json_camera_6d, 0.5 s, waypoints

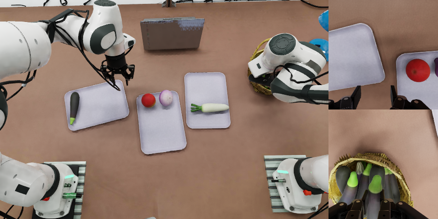R 463 -164 969, 31 9 95, -88 -34 32, 23. L -193 -117 953, -2 61 79, 100 -1 3, 54. Camera 1025, 0 -32 -95
{"right": {"position": [0.463, -0.164, 0.969], "rotation": [-0.347, 0.937, 0.030, -0.884, -0.337, 0.324], "gripper": 0.023}, "left": {"position": [-0.193, -0.117, 0.953], "rotation": [-0.025, -0.789, 0.614, 1.000, -0.009, 0.029], "gripper": 0.054}}

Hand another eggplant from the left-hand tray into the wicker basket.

{"right": {"position": [0.535, -0.179, 0.977], "rotation": [-0.403, 0.913, 0.063, -0.848, -0.398, 0.349], "gripper": 0.000}, "left": {"position": [-0.237, -0.123, 0.956], "rotation": [-0.031, -0.808, 0.589, 0.999, -0.031, 0.010], "gripper": 0.054}}
